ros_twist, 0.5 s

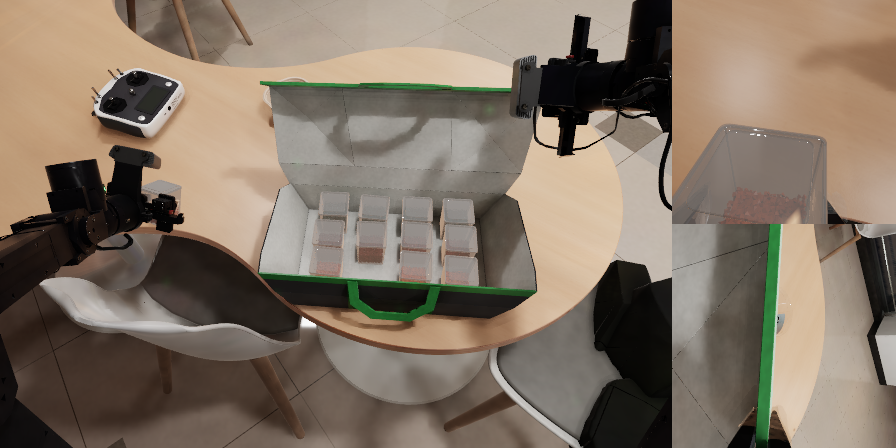R 533 -253 271, 68 44 -59, 67 -5 74, 5. L 479 343 90, 73 -17 -66, -25 -97 -4, 50. Camera 0 -1 704, 57 4 -82, 2 -100 -4

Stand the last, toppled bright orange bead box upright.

right_twist: {linear: {x: 0.000, y: 0.000, z: 0.000}, angular: {x: 0.00, y: 0.00, z: 0.00}}
right_gripper: {position: 0.000}
left_twist: {linear: {x: 0.078, y: -0.001, z: -0.094}, angular: {x: -0.10, y: -0.56, z: 0.56}}
left_gripper: {position: 0.035}
